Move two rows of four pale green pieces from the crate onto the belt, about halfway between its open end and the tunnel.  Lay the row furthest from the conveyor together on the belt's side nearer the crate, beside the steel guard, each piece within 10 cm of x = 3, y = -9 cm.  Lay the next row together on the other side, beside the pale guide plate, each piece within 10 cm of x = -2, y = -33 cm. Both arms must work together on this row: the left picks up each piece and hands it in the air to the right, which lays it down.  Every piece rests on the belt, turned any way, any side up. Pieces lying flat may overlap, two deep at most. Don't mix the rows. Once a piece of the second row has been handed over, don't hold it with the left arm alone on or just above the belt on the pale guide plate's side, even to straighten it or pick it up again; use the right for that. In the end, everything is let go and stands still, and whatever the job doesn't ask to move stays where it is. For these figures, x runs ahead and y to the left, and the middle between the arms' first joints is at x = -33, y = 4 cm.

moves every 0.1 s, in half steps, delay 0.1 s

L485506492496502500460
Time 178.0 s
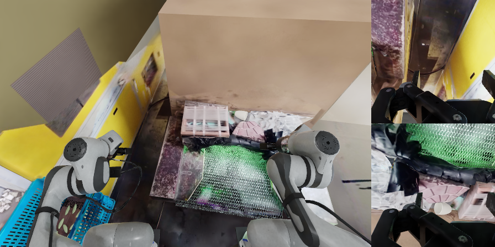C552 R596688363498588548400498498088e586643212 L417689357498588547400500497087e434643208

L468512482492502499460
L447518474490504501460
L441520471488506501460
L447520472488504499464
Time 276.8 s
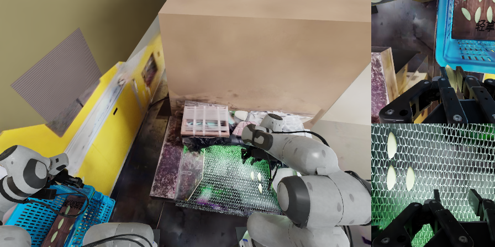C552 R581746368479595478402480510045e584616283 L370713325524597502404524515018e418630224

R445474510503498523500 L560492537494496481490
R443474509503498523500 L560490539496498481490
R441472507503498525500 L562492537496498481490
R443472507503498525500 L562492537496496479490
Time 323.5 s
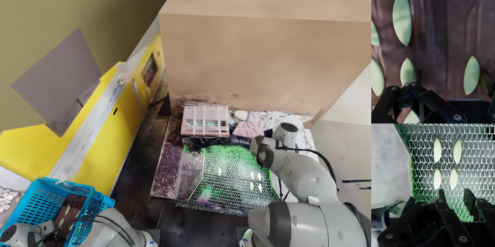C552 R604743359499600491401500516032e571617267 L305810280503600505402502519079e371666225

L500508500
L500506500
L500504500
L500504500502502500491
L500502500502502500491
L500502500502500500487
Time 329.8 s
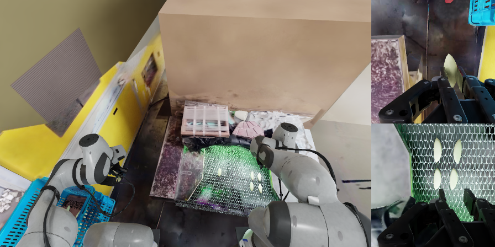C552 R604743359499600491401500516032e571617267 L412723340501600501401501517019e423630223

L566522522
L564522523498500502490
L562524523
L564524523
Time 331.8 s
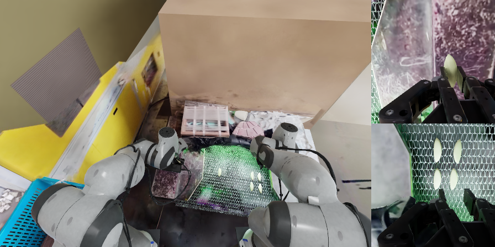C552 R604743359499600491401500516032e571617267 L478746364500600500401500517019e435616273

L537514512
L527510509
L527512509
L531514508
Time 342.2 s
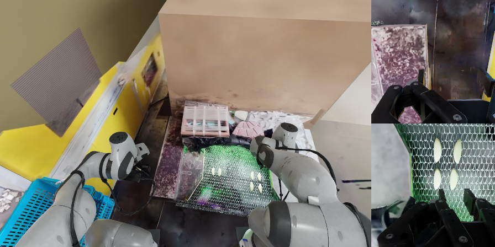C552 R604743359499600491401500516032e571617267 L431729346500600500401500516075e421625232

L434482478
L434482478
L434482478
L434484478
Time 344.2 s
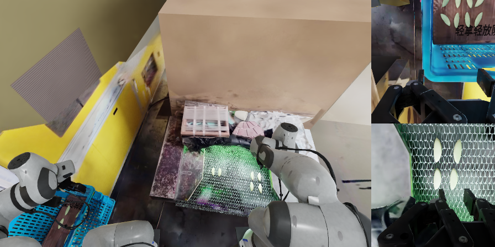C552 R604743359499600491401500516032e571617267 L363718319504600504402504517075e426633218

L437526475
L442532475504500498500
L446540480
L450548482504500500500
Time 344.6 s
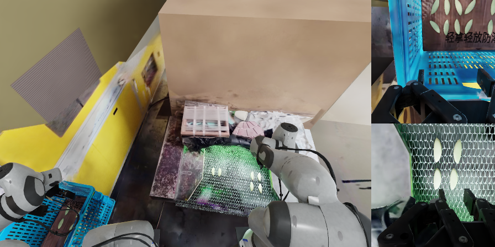C552 R604743359499600491401500516032e571617267 L351724313506600506402505517075e424632221

L453552485
L459556485504498502500
L461558487
L463560488
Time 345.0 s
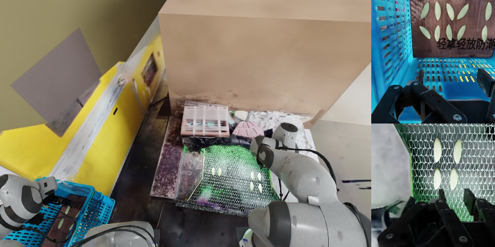C552 R604743359499600491401500516032e571617267 L342735310505600508401504516075e419630225

L461560487502500500500
L461560487504498502500
L459558485
L459558485504498502500
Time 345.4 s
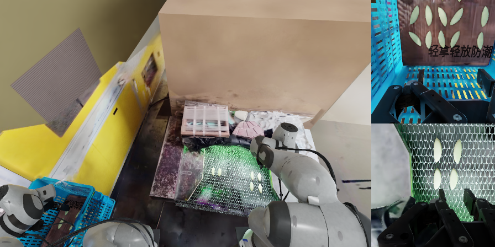C552 R604743359499600491401500516032e571617267 L335747307505599510401503515075e412628231

L457558487
L457558487504498500500
L455558485
L455556485502498502500
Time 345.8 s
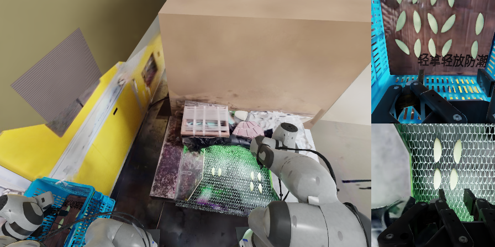C552 R604743359499600491401500516032e571617267 L327759303504599513401502513075e402630235

L455554487504498502500
L453554487
L452554482502496500500
L455558489
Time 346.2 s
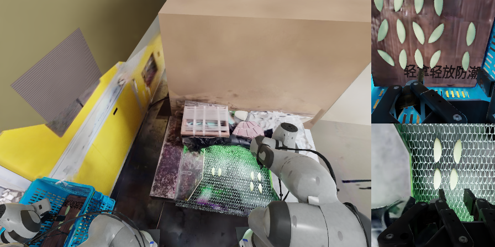C552 R604743359499600491401500516032e571617267 L318771300503599515401502512075e391636234

L464554494502498502500
L472548497
L477538493
L484520496
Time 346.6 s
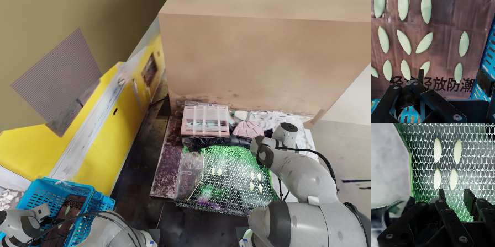C552 R604743359499600491401500516032e571617267 L312781298503599516401501510075e383645232

L492516503
L496518502
L494524501
L494520503
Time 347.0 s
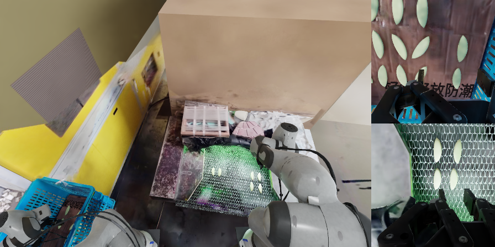C552 R604743359499600491401500516032e571617267 L310785298503599516401501510075e380647232

L494514501
L494512501
L494516501
L494518501
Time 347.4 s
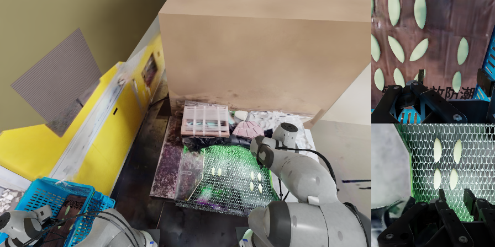C552 R604743359499600491401500516032e571617267 L310788298503599516401501510075e378650232

L496510502
hold
hold
hold
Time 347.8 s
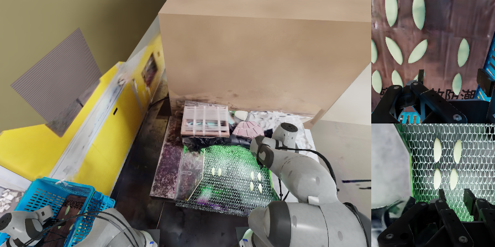C552 R604743359499600491401500516032e571617267 L309790298503599516401501510075e376651232

hold
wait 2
L498516502
L496534504
L491556507
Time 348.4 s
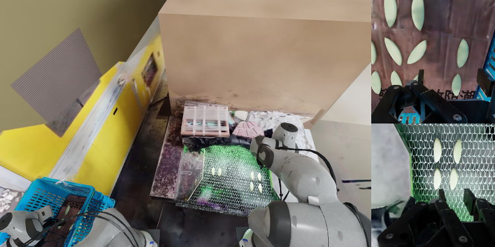C552 R604743359499600491401500516032e571617267 L309792298502599516401501510075e376652232

L489560507
L492540503
L494528501
L494526501
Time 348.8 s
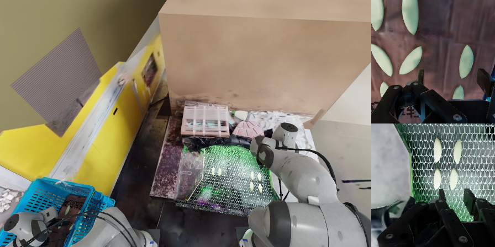C552 R604743359499600491401500516032e571617267 L308802299503599516401501510075e370660233

L496524504
L498524504
L498518498
L500516500
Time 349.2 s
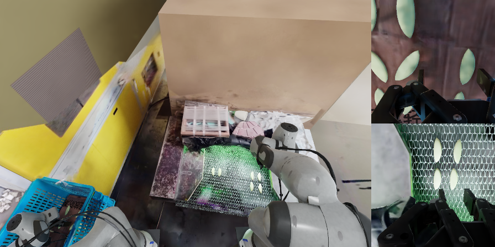C552 R604743359499600491401500516032e571617267 L307806300503599516401501510075e368663234

L500514504
L498512502
L500510500
L502510500
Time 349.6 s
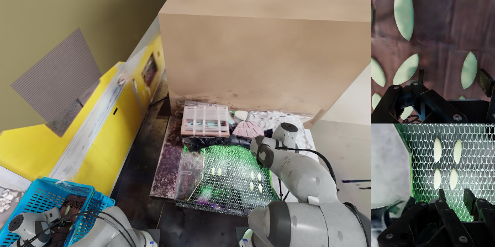C552 R604743359499600491401500516032e571617267 L307808300502599516401501510075e367664234

L502504500500502498495
L502504500500502498495
L502502498500500496491
L500504498502500498495
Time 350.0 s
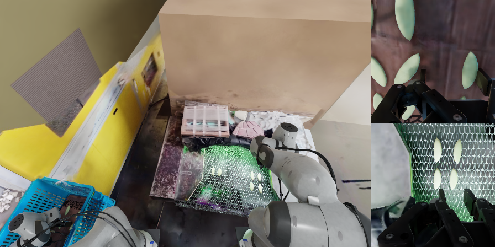C552 R604743359499600491401500516032e571617267 L308808300503599515401502511070e367664234

L500502498502500498490
L500504500500500500493
L500502500500500500487
L502498498500504500493
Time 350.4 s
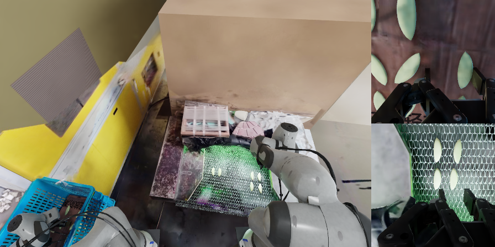C552 R604743359499600491401500516032e571617267 L308807300504599516401502510059e368664233

L502496498500502500485
L502498498500500500491
L502498498500500500477
L500498500500500500485
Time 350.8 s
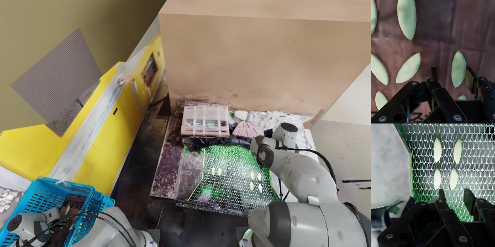C552 R604743359499600491401500516032e571617267 L308807299504599516401502511042e368663233

L500500500500500500460
L502502500500500498469
L502502500500500498472
L500502500500500500478
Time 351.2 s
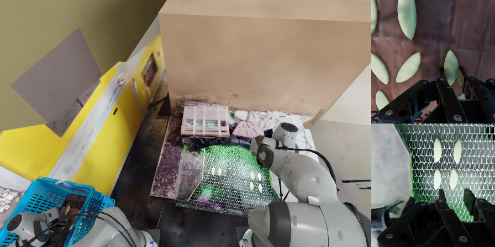C552 R604743359499600491401500516032e571617267 L308806299504599515401502511020e368663233

L500502500502500500481
L500504500502500500481
L502504498500500498481
hold
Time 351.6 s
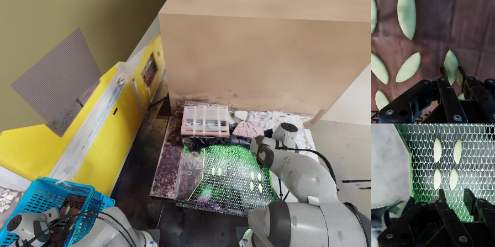C552 R604743359499600491401500516032e571617267 L308806299504599516401502511019e368663233

hold
hold
hold
hold
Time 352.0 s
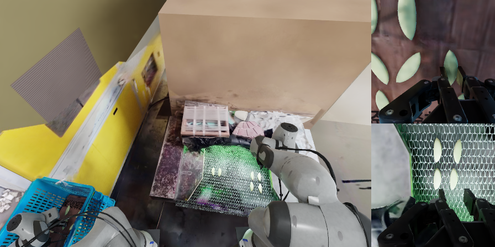C552 R604743359499600491401500516032e571617267 L308806299504599515401502511019e368663233

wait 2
L502486498
L502470498
L510432497
L519406496
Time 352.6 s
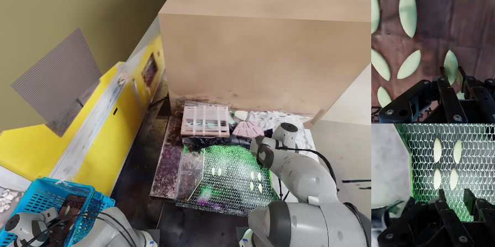C552 R604743359499600491401500516032e571617267 L308803299504599516401503511019e370661232

L538392502498502500490
L549394508
L561396515498504500490
L561396513
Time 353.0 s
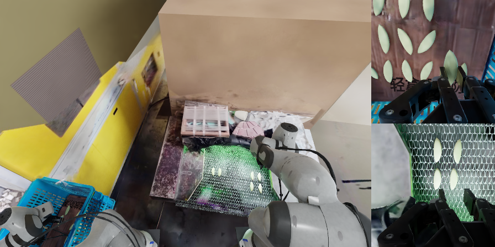C552 R604743359499600491401500516032e571617267 L315781301504599515401502512019e383646232

L561398513498502500490
L563398515498504500490
L563398515496504500490
L563398515
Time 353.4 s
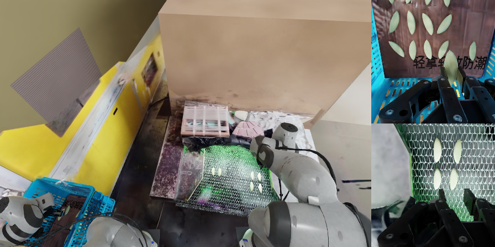C552 R604743359499600491401500516032e571617267 L327760305504599513401502515019e400632232

L560400517494502499490
L562402519494502499490
L564402522494502497490
L564404522494500497490
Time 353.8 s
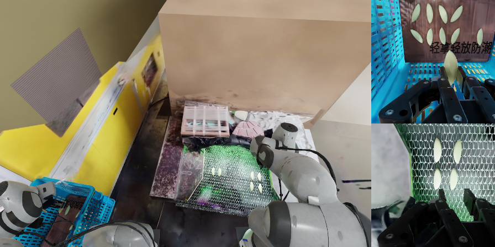C552 R604743359499600491401500516032e571617267 L339739309505599509401503517019e416629227

L568414524494500499490
L571424528494502499490
L571452528494500499490
L564470523
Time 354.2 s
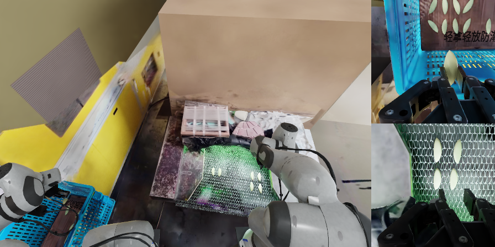C552 R604743359499600491401500516032e571617267 L353721315505600506402504518019e424632221

L560480523498500502490
L562486525
L565494526496500502490
L565502528496498502490
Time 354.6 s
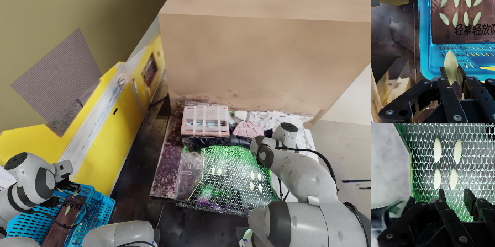C552 R604743359499600491401500516032e571617267 L365717321505600504402504518019e427634218

L565502530498498504490
L565504528
L567508526498500502490
L565508526
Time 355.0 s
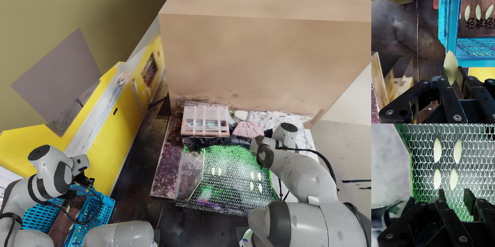C552 R604743359499600491401500516032e571617267 L379717326503600502402502517019e428634217

L567510526498498502490
L566512524
L566514522500500502490
L566514520
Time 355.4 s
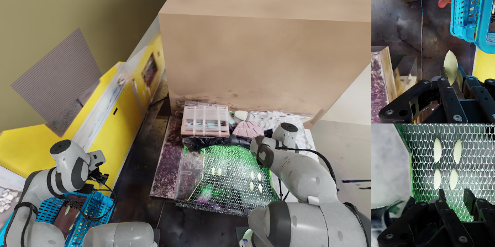C552 R604743359499600491401500516032e571617267 L392719332502600501402502517019e427634218

L568516520
L568518518502498502490
L569518516
L569520514
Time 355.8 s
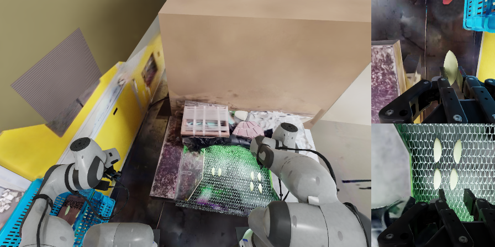C552 R604743359499600491401500516032e571617267 L406722336501600501401500517019e425634218

L567520514
L567522514
L567522514502500500490
L567524514
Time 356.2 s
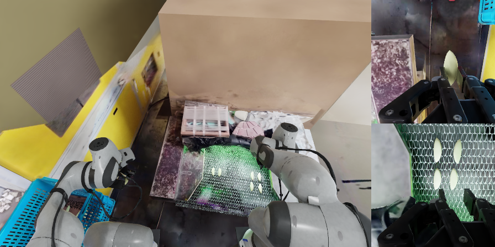C552 R604743359499600491401500516032e571617267 L420725339501600502402500517019e423633220

L567526512
L567526512
L567524512502498500490
L567524510
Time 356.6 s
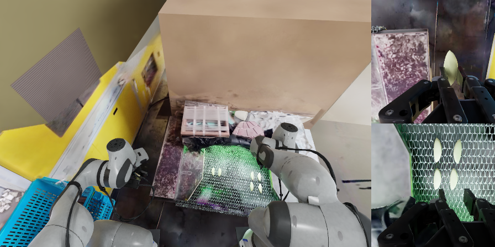C552 R604743359499600491401500516032e571617267 L434730341501600503402500517019e421630225

L566526508
L565526512502500500490
L567526512
L567524510
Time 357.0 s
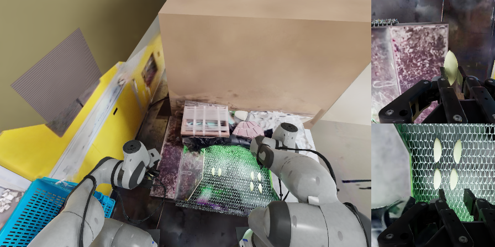C552 R604743359499600491401500516032e571617267 L448734343501600505402500517019e420626232

L567526510
L567524512502498498490
L565524512
L565524510
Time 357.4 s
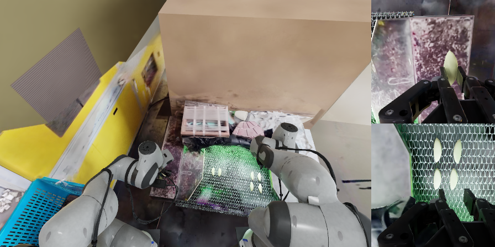C552 R604743359499600491401500516032e571617267 L462739345501600506401500517019e422621242

L567526512
L569526512502500500490
L565526510
L566524508
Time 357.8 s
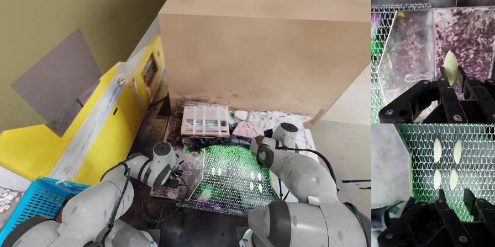C552 R604743359499600491401500516032e571617267 L476744348502600507402500517019e428617254

L565524510
L567524512502498500490
L565526510
L559524509
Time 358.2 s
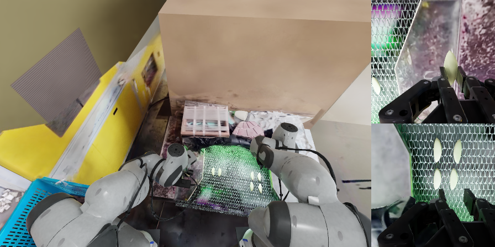C552 R604743359499600491401500516032e571617267 L490748350502600509401500517019e434616264

L537516508
L527512507502500500490
L526512503
L532516502
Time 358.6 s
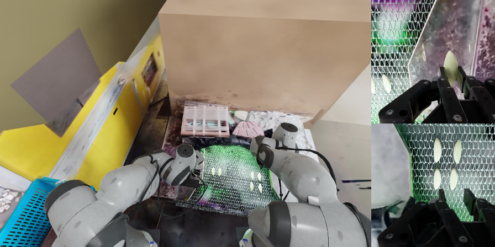C552 R604743359499600491401500516032e571617267 L499751351502600510401500517019e439616271

L526514505
L518510504
L514508502
L514508500
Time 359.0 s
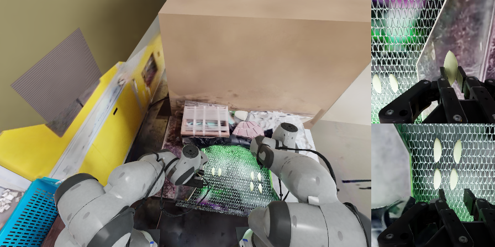C552 R604743359499600491401500516032e571617267 L503752352502600510401500517019e442616275

L514510502
L514510502
L512510501
L508506499
